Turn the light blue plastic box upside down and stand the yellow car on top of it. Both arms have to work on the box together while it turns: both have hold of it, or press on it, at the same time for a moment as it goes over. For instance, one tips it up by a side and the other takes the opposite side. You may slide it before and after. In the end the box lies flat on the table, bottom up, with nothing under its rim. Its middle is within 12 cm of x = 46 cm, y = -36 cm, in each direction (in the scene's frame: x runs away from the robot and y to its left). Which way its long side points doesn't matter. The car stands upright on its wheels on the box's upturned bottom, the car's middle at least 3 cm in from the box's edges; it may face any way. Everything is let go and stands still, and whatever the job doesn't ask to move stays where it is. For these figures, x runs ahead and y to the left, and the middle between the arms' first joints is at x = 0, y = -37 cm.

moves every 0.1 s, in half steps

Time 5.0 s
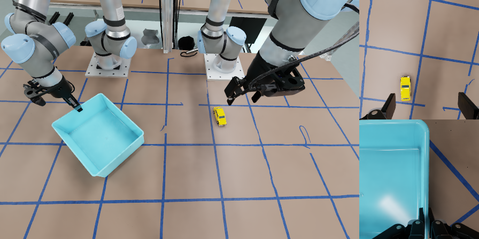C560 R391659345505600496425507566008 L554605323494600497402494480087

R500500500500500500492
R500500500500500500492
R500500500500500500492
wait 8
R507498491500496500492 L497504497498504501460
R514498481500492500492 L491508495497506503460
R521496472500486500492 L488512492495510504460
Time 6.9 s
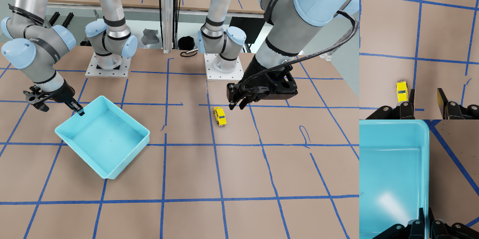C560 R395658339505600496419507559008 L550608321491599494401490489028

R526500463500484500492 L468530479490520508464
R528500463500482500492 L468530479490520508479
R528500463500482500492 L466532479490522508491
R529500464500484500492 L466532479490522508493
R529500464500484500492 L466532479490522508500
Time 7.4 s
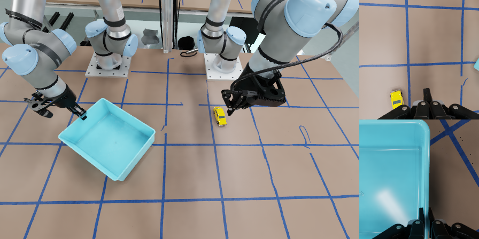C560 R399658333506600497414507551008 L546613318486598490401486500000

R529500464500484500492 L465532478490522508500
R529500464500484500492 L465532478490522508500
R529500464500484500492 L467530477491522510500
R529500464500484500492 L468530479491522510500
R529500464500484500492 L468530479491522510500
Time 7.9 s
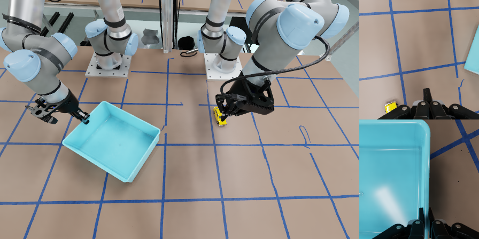C560 R403658328506600497410507544008 L541617315480597487402481512000

R529500464500484500492 L466532479490522508500
R529500464500484500492 L466532479490520508500
R529500464500484500492 L466532479490520508500
R529500464500484500492 L466532479490520508500
R529500464500484500492 L465532478490522508500
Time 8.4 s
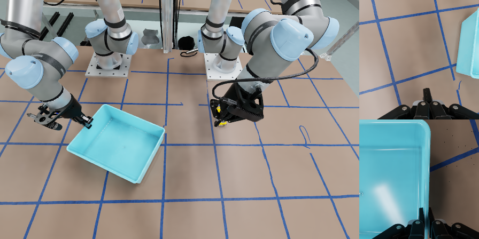C560 R408658323506600498407507536008 L536622311474595485405478523000

R529500466500486500492 L466530479490522508500
R529500466500486500492 L466530479490522508500
R529500466500486500492 L466530479490522508500
R531500466500486500492 L466532479489522511500
R529500466500484500492 L466532479491522510500
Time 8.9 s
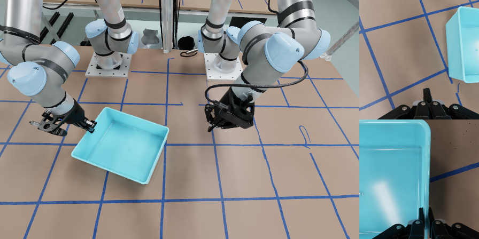C560 R412658318506600498405507529008 L531626308468593484410475535000

R531500466500484500492 L466532479491522510500
R531500466500484500492 L468532479490522508500
R531500466500486500492 L465532478490522508500
R529500466500486500492 L468532479490520508500
R522500474500490500522 L466530479490520508500
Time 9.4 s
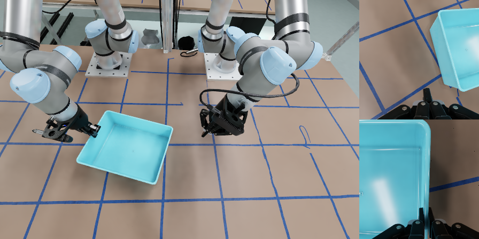C560 R417658313507600499403507522008 L526631305462591483415473546000

R514500481500492500522 L466530479490520508500
R509500490500496500522 L466532479489522509500
R504500494500498500522 L466532479489522509500
R503488497500498500518 L466532479487528512500
R502478499 L466530479486532514500
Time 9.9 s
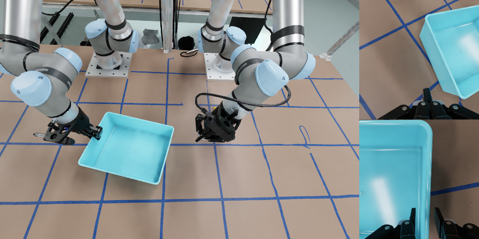C560 R418658311507600499402507519030 L521635302455588483423472557000

R500468500 L466530479485536515500
R498460501 L468530479483540516500
R492458501492492497500 L467528477481540517500
R486460502488484492500 L467528477479542517500
R477464503480472489500 L467528477479542517500
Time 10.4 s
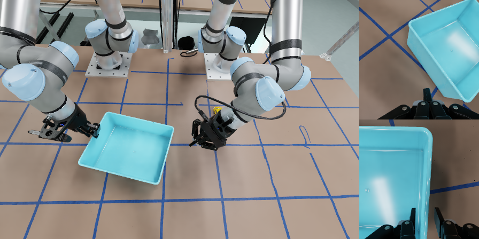C560 R418653311508600497402508516030 L515640299445582485438472574000

R472472505474462485500 L468528479480542519500
R466480505469454482470 L468530479482542518500
R462488507466450481470 L469530478482542518500
R460496508464448480470 L470532480481542517500
R460500508464448480490 L470532480481542517500
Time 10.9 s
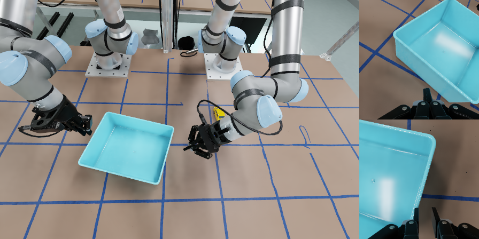C560 R413650312519597486402518491014 L510645296435575491459475588000

R462508507464448480479 L471534482479542517500
R464514508464448480494 L472534484480542519500
R472522505464448480500 L472536485480542519500
R478530505464448480500 L475538486482542518500
R488534503462446481500 L477540490482542518500
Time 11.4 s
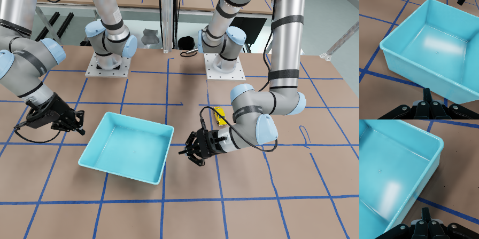C560 R408652312535591476411524461000 L506650294427568499482482597000

R496540502464446480500 L479542491481542517500
R503540501464446480500 L482544492481542517500
R504542500464448480500 L485544495479542517500
R508542499464448480500 L486546497482542518500
R508540499464450480500 L489544500482540518500
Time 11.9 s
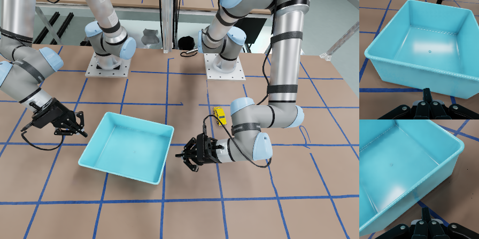C560 R409659312551581472429522433000 L503656293422562509505491599000

R506532500472460484500 L492536501486530514500
R509528501474462485500 L492532501487524512500
R509528501477464486500 L492530501490520508500
R509524501478468488500 L492528501492518507500
R510522498478468488500 L490528502493512505500
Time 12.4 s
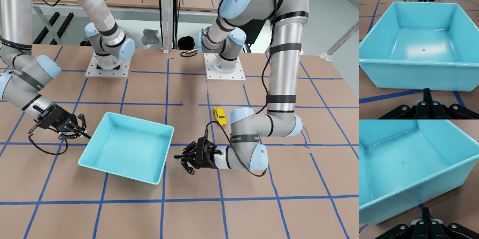C560 R410663312563573473446517417000 L502661293420558516518498598000

R510522498478470488500 L490528502495508504500
R510520498480472489500 L490526502
R510518498483474490500 L489524500
R508516499483476490500 L490522502
R508514499485478491500 L490520502
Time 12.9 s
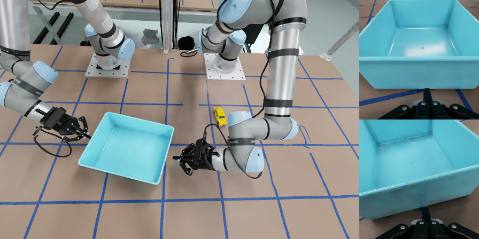C560 R412666312571566476460511409000 L501665293420557517521500598000

R508514499486480493500 L490518502
R508512499488482492500 L490516502
R506512498489484494500 L490516502
R506510498489484494500 L493514503
R504508498491488495500 L493512503
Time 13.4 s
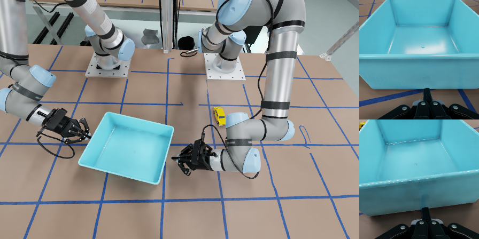C560 R413668312576562479469506405000 L499667294420557517521500598000

R504506498492490497500 L494510502
R504506498494492496500 L494510502
R504506498495492498500 L494510502
R504506498497494497500 L494510502
R504506500497494497500 L494508502
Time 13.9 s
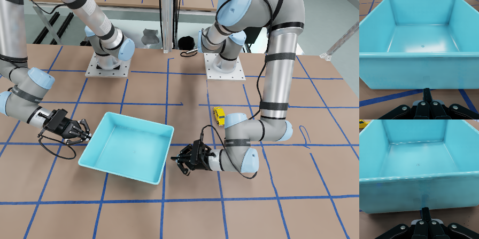C560 R414669312578560481474503404000 L499668294420557517521500598000

R506506500497494497500 L494508502
R506506500497494497500 L494508502
R506506500495494498500 L494508500
R504506500495494498500 L494508500
R504504500495494498500 L494508500
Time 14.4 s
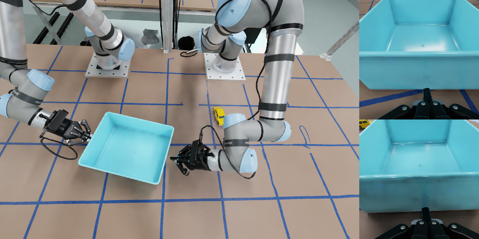C560 R415670312579559482477502403000 L498669294420557517521500598000

R504504500497494497500 L494508502
R504504498497494497500 L494508502
R504504498 L494506502
L496506502
L496504502
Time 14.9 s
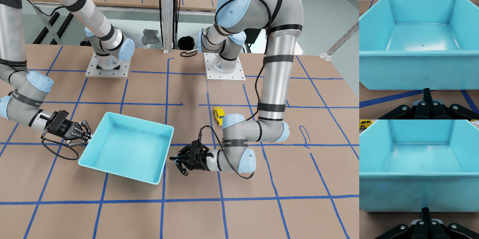C560 R415670312580557483479500402000 L497670294420557517521500598000

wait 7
R503498501 L498498501
R504498500 L494498502
R507498501 L492498501
R509498501 L490498502
R509498501 L490496502
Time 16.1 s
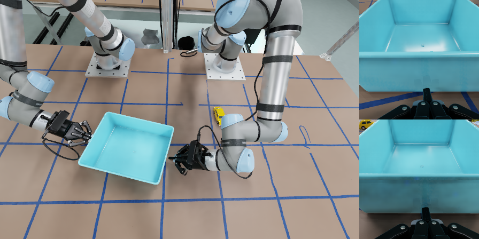C560 R416670312580557483480500402000 L496671295420557517521500598000

R508496499 L492496501
R506498500 L492496501
R506496500 L494496500
R506498500 L494496500
R506498500 L492496501
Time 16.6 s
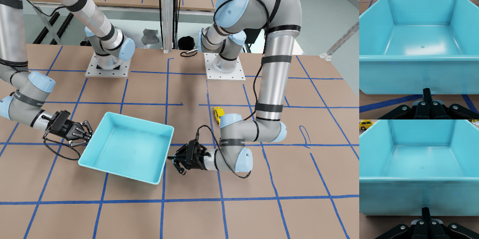C560 R417670312580557483480500402000 L495671295420557517521500598000

R506498500 L493496503
R506498500 L493496503
R506498500 L493496503
R506496500 L492494501
R506496500 L492494501
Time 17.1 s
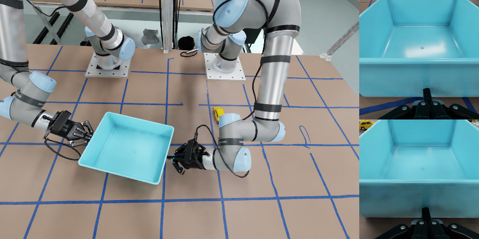C560 R418670311580557483480500402000 L494671295420557517521500598000

R506496500 L494494500
R504498500 L494494500
R505498502 L494494500
R505498502 L494494500
R505498502 L494494500
R505498502 L494494502
R505498502 L494494502
R505498502 L494494502
R504498500 L494494502
R504498500 L494494502
R504498500 L494494502
R504498500 L494494502
R504498500 L494494502
R504498500 L494494502
R504490500 L494486500
R504482500 L494478500
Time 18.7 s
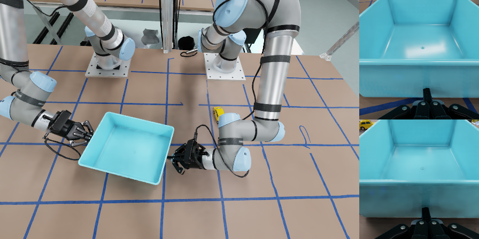C560 R418670311580557483479500402000 L494671295420557517521500598000

R506472500508502494500 L494466500510502503500
R506464500517502489500 L494458500521502504500
R506458500527502480500 L494452500531502507500
R506454500531502476500 L492448501538500508500
R506452500537504474500 L492450501543498510500
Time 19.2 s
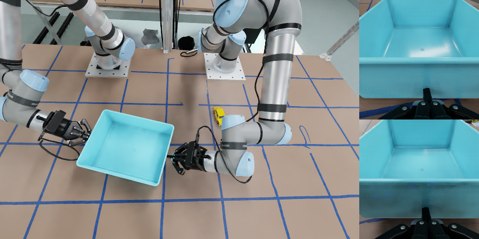C560 R418665311583554488479511403000 L494665295419554524521489597000

R506452500538504471500 L492450501547496509500
R506452500542504470500 L492450501549496510500
R506452500544506469500 L492450501551494509500
R506452500545506468500 L492450501554494510500
R506452500550508469500 L492450501558492509500
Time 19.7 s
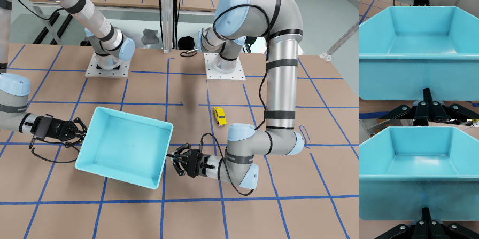C560 R418658311590542496480534408000 L494658295416543534520465592000

R506454500554510467500 L492452501559490508500
R506456500555512466500 L492454501563490507500
R506460500558512468500 L492458501565488506500
R506462500558514468500 L494462500567486505500
R506472500544510475500 L494472500552490505500
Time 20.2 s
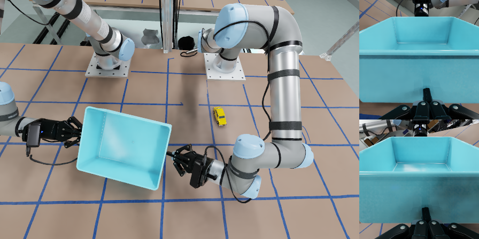C560 R418652311596527500483561423000 L493652295413527541516438577000

R504482500532508483500 L494480500536492503500
R504490500518504491500 L494488500520496502500
R504494500508502494500 L494492500509498501500
R504496500 L494496500
R504498498 L494496500
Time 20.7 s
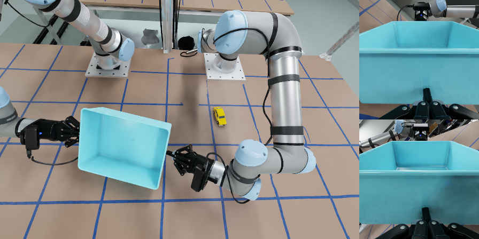C560 R418650311598522501485570430000 L493651295412522541515430570000

R504498498 L494498500
R504500498 L494498500
R504500500 L494498500
R504500500 L494498502
R504500500 L494498502
R504500500 L494496502
R504500500 L494496502
R504500500 L494496502
R507494501517504493500 L495490504518496501500
R508486503531506487500 L498484505533492502500
R511480506544510482500 L499478509548488500500
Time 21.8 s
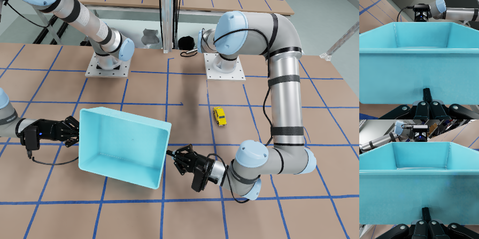C560 R419649311598520501486574434000 L493650296411519541514426566000

R514478507554512478500 L503476512558484498500
R516476508557514476500 L505476513561482497500
R518476508562514477500 L509476516563482496500
R521478509563514479500 L509478518565482495500
R521478509563514481500 L510478520565482495500
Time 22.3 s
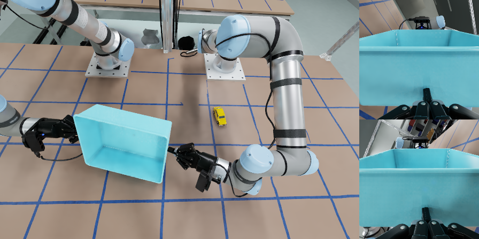C560 R420646313600509498491591459000 L495646298408509537508409541000

R522480511563514481500 L511480521566480492500
R523482514564514482500 L514480523566480492500
R526484515564514482500 L514478524565480491500
R528484516565514484500 L517478525563480491500
R529484518564514487500 L518480529563478489500
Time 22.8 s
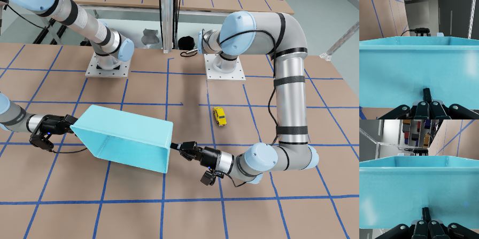C560 R423644314600501492498600492000 L498644301404501529501400508000

R532484519565514489500 L521480530563478489500
R532486521565514491500 L522482532562476488500
R532486521563516491500 L523482534561476486500
R534488521564516493500 L523484534561476486500
R534490521563516496500 L523486534560474484500
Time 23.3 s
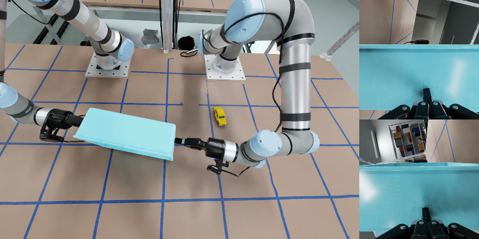C560 R427642317599500484504597525000 L501642305401500516496403475000

R532494521564516498500 L523488534560474484500
R532496521562516498500 L522490532560474482500
R530500520563518500500 L522496532561476479500
R529504518564518502500 L523500530561476479500
R527508519564516504500 L520504528560476478500
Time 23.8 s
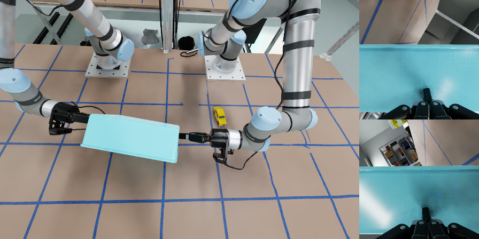C560 R430642320597507476507584554000 L505642309400507504492417445000

R525512518563516507500 L520508527559478476500
R524516516564516508500 L518512523558478474500
R523520514563516511500 L515516522558478474500
R521522513564516513500 L515520520558480472500
R518524512564514513500 L514522518557480470500
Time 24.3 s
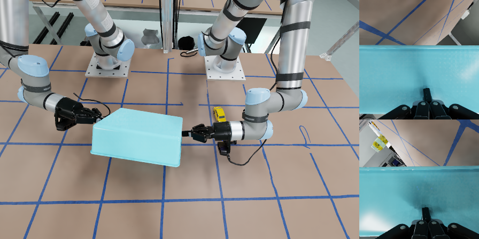C560 R433644322594520473510562578000 L508645313402520497490439422000

R518528512563512515500 L511526517557482470500
R518532512563512515500 L511530515556484468500
R517536510559510517500 L510534513552486470500
R515540509557510518500 L509536511550488469500
R511542506555508518500 L506538510548490470500
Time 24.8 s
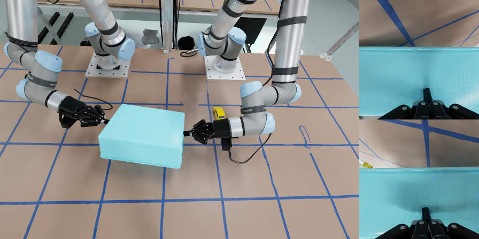C560 R434649323590536476510535593000 L510650315407536498489466407000

R509544507553506517500 L503540507546492470500
R506544504550506516500 L500540506542494472500
R505544502548504517500 L499540503541496473500
R504546500545504516500 L496544502540498475500
R503546501543502515500 L496544502538498476500
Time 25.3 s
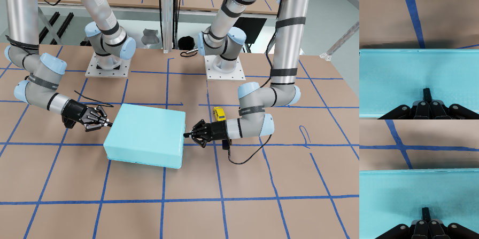C560 R435656324586549485511511599000 L511656315413550505489489401000

R503540501531502511500 L496540502527498482500
R503536501521500509500 L496534502519500488500
R504528500510500504500 L496528502510500494500
R504524500505500502500 L496522500505500496500
R504518500 L496516500
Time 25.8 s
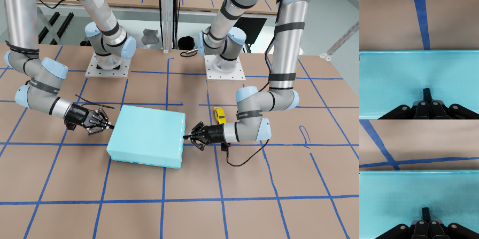C560 R435661324583555490511500599000 L511661315417554509489500401000

R504514500 L496512502
R499510503 L501510502
R495506504 L505506502
R500500500 L500500500
hold
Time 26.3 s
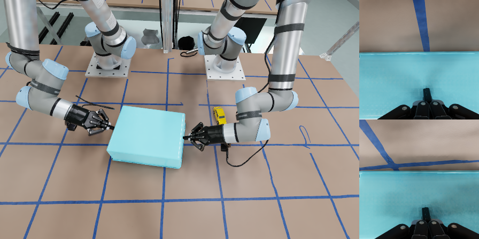C560 R435662324583554490511500599000 L511662315417555509489500401000

hold
hold
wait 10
R494500502 L506500500
R488502503 L511502500
R480498504 L519500499
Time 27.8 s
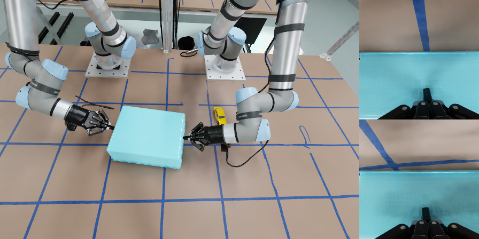C560 R435662324583554491511500599000 L511662315417555510489500401000

R474496504 L527496498
R472494505 L529496497
R471484503498500501540 L529484497498498501540
R473476502498500501540 L528474495497498499540
R475466502498500501540 L524466496497500499540
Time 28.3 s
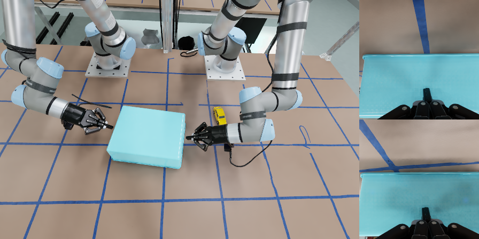C560 R431661325584554491511500599005 L515661315417555509489500401007

R478460500499500503540 L521460498499500498540
R481456501499500503540 L518456497500500500540
R483456501499500503540 L518454497500500500540
R486466502498500501540 L514464497500500500540
R489476500500500500540 L511474495500500500540
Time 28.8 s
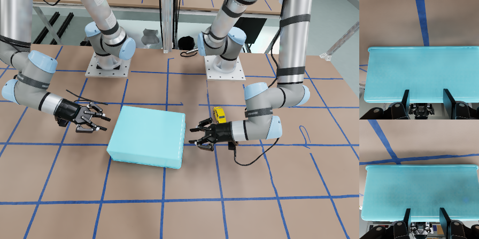C560 R429655325583554490511500599050 L517655315417555510489500401059

R491486499500500500540 L507484497497500499536
R495492498500500500532 L506490498497500499522
R495496498500500500517 L504494498497500499509
R495498498498500501508 L504496498500500500507
R497498499498500501505 L504496498
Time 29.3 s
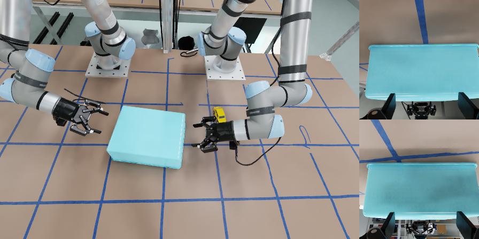C560 R428654325584554491511500599087 L518654315417555509489500401087

hold
hold
hold
hold
hold
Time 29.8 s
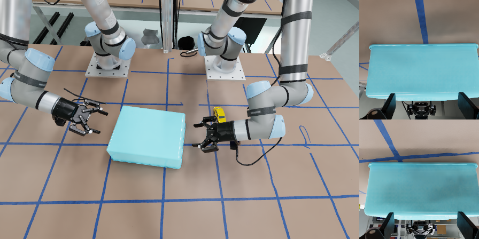C560 R428654325583554490511501599088 L518653315417555509489500401087

hold
L500504506497502497500
L507510523487510490500
L519520546475524480500
L535532574459540469500
L553542597446556457500
L574548617437570446500
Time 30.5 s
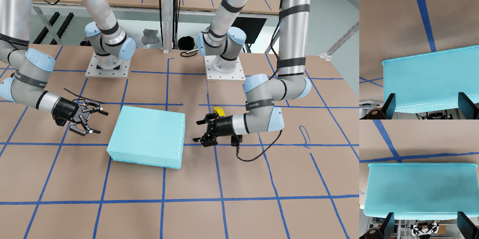C560 R428654325583554490511501599088 L522657322425566512474487404087

L595552627430584436500
L617550632428594430500
L636544630430600425500
L648534623437602424500
L652524613445600423500
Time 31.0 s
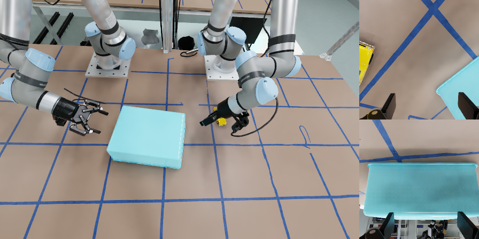C560 R428654325583554490511501599088 L540664342460591510427475436087

L649512599455594428500
L636502585464582433500
L615496570475568443500
L586494551483550457500
L555494534490532471500
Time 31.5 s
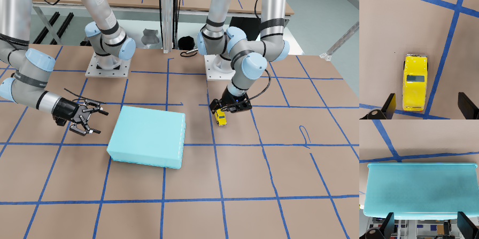C560 R428654325583554490511501599088 L559664353494600502403495475087

L532496519495518483500
L515498511497510493500
L507500506498504496500
L502502504
hold
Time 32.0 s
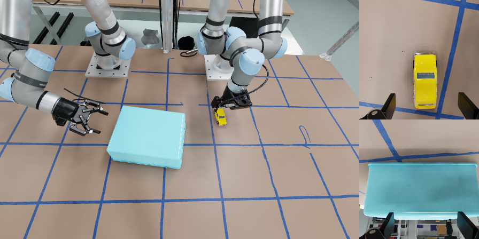C560 R428654325583554490511501599088 L562664355500600500402500480087

hold
hold
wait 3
L500510500
L499518498
L499528498
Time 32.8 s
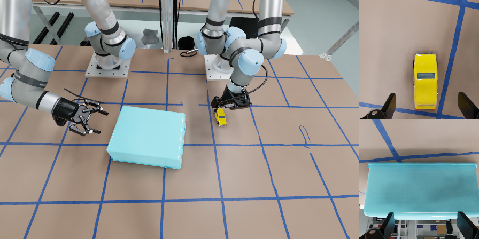C560 R428654325583554490511501599088 L562665355500600500402500480087

L499536498
L500540500
L500540500
L500542500
L500542500
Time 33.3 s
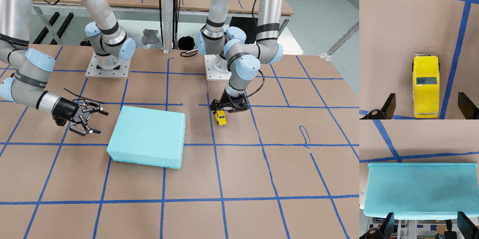C560 R428654325583554490511501599088 L562670355500600500402500480087

L500542500500498500480
L500542500500498500480
L499538498500498500480
L499534498
L499524498500500500460
